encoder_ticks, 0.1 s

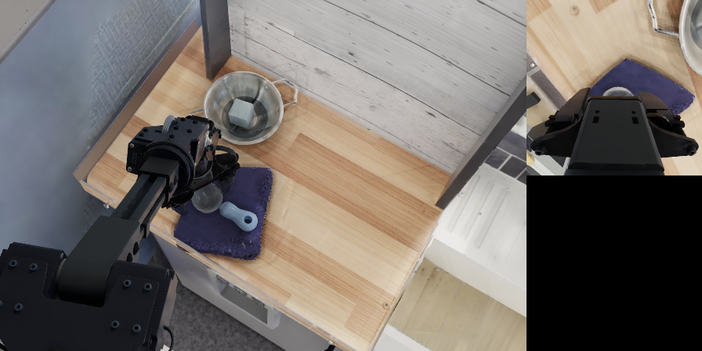R joints 22 9 37 3 44 -42, 241 100 32, -1 0 -100, 88 -48 -1, 49. Camera 63 -96 763, 30 19 -94, 53 -85 0
2298,2149,2468,2087,2546,1565,49

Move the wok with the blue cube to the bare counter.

2296,2094,2438,2053,2590,1453,26
